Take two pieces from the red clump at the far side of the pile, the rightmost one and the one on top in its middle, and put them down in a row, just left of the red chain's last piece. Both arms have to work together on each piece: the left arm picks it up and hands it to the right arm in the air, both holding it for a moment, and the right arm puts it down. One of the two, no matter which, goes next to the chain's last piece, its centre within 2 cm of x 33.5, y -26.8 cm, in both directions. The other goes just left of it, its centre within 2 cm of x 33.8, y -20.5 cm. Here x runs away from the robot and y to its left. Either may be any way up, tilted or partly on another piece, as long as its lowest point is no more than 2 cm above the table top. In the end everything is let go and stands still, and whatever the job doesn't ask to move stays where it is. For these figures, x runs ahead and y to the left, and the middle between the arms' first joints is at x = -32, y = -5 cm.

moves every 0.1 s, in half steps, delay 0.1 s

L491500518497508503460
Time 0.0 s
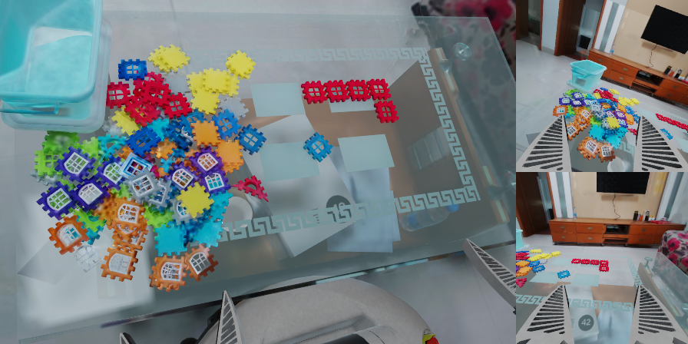C567 R636632280476539589596498527119e659577120 L508629246473537589588470538119e566581096

L484502537494516509460
L481498576491526512460e372620542
L476500601488532513481e329644580
L478500620489534518492
L478502627489530518500
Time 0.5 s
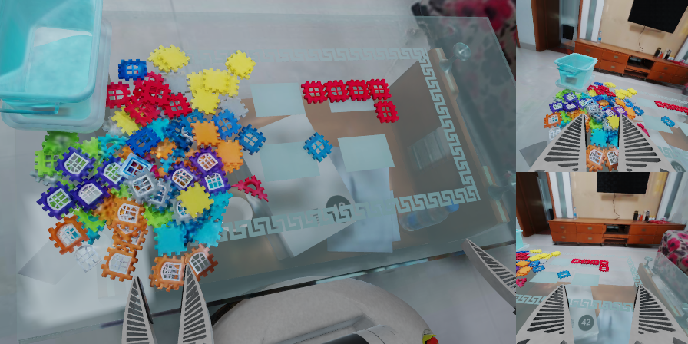C567 R636632280476539589596498527119e659577120 L502633263489545588596482521056e539603111

L479506629487526517500
L479512631487524517500
L479516631488522515500
L475522630488518515500
L475526628488514515500
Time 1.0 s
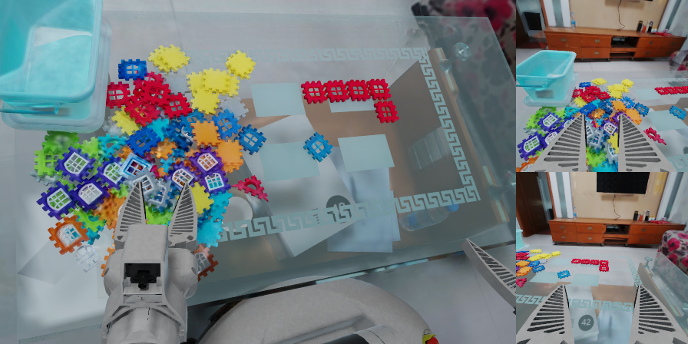C567 R636632280476539589596498527119e659577120 L500640291501555583600494503056e507615144

L476526626488510515500e417460637
L473528621488506513500e435454632
L467528622488504513500
L470530618490500514500
L469528614491498512500
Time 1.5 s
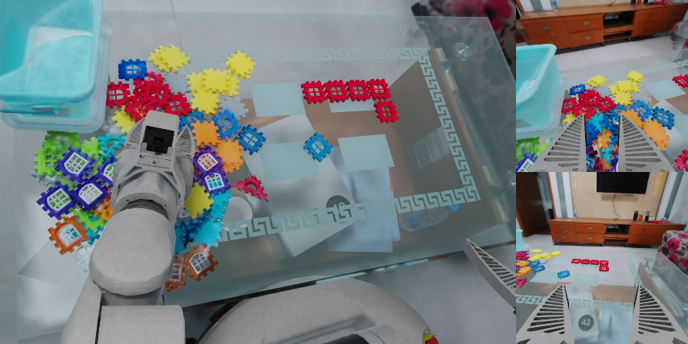C567 R636632280476539589596498527119e659577120 L498652321501566575600505494056e491607178

L477526593492496508500
L477520577494496507500
L485516554496496505500
L487510540
L494504521e499484520
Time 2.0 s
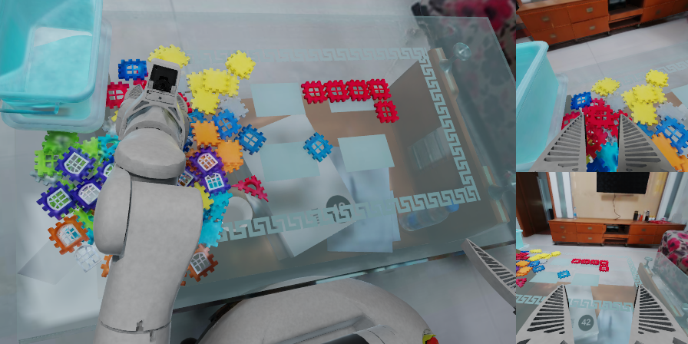C567 R636632280476539589596498527119e659577120 L493661339495572570599511495056e492599199

L496498507e494488509
L493496502
L497498503
hold
hold
